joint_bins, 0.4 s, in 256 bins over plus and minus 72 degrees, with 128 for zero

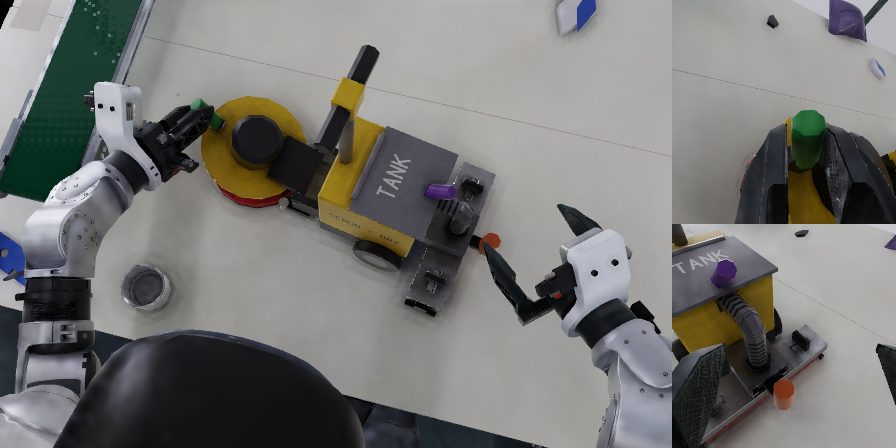R joints -1 -41 -16 -17 28 29 46, 293 -183 153, 72 60 -35, 65 -76 1, 82. L joints -17 22 20 3 -36 41 -25, 366 194 105, 88 -37 -31, -19 -86 48, 17. Camera 83 -36 761, 27 7 -96, 24 -97 0

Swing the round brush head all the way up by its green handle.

128 128 128 128 128 128 128 255 136 129 113 108 149 105 129 32
